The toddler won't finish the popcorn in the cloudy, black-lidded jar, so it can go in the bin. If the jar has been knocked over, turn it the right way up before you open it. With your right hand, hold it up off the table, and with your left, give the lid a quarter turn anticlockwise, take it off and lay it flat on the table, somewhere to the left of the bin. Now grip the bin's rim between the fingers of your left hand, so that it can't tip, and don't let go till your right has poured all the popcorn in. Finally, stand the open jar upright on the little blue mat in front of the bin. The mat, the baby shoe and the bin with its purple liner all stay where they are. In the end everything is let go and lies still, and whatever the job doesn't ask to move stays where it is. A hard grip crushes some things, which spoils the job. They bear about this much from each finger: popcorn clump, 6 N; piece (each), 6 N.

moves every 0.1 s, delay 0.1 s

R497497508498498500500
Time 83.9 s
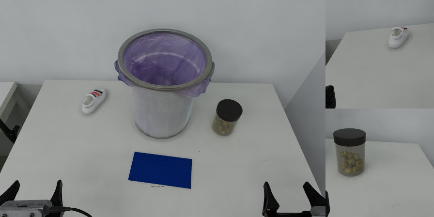C550 R571632299505517598600495496094 L421630301494524597599509504094

R495495516496497501500
R492493528495495500500
R490489535496495499500
R490489541498494497500
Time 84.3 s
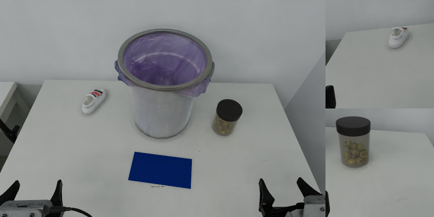C550 R570635303502527596600495500094 L421630301494524597599509504094

R490491543499493496500
R490494544499491495500
R489495544500489495500
R488497544500486497500
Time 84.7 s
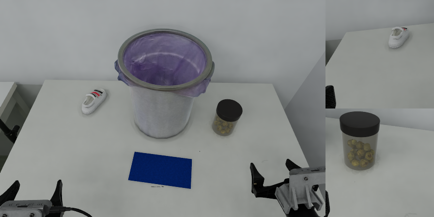C550 R567636315497534594599490507094 L421630301494524597599509504094

R489498543500484498500
R492498543500483500500
R494499543500482501500
R498499542499480503500
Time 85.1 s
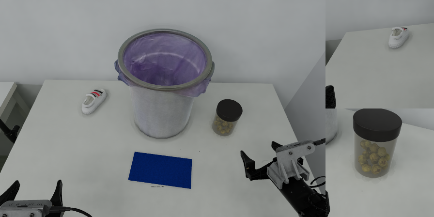C550 R564640329481539590596488525094 L421630301494524597599509504094

R502499541499479504500
R506500537499479505500
R507499532500481504500
R508497525500486504500
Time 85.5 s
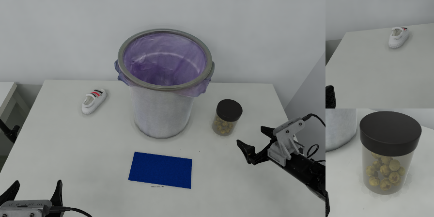C550 R564643342458542580587495549094 L421630301494524597599509504094

R508495520501489503500
R508494517502492502500
R507492515503494502500
R507491514503495501500
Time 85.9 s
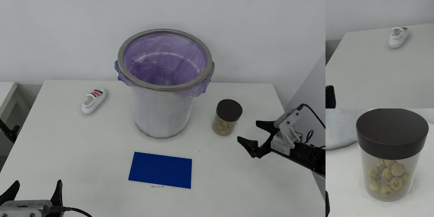C550 R565647348444542571578500562094 L421630301494524597599509504094

R507489513503497501500
R507488512503498501500
R506488512503499501500
R505488513504500500500
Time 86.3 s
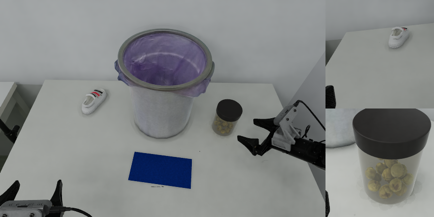C550 R565649350437541566573502568094 L421630301494524597599509504094

R505487511504501500500
R505485509504502500500
R504483507504503500500
R504482506505503500500
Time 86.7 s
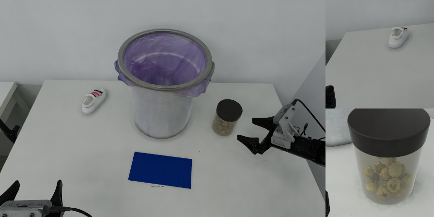C550 R566650352435541564571503570094 L421630301494524597599509504094

R504482506505503500500
R505482506505503499500
R505484506504503499500
R504486505503503499500
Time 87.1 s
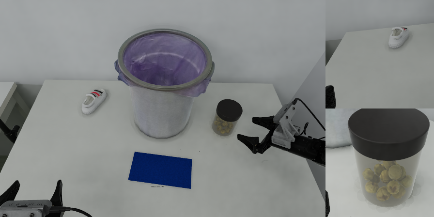C550 R566649352435540565571502570094 L421630301494524597599509504094

R503491504502503500500
R503496502
R502500501
R502502500
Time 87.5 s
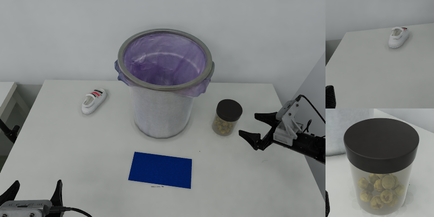C550 R566646353437538567573500569094 L421630301494524597599509504094

R501502500
R501502499
hold
hold
hold
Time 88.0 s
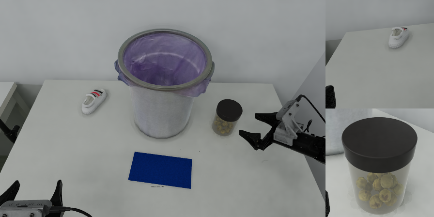C550 R567646353437539567573500568094 L421630301494524597599509504094

hold
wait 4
R495505505
R491511509
R485520515
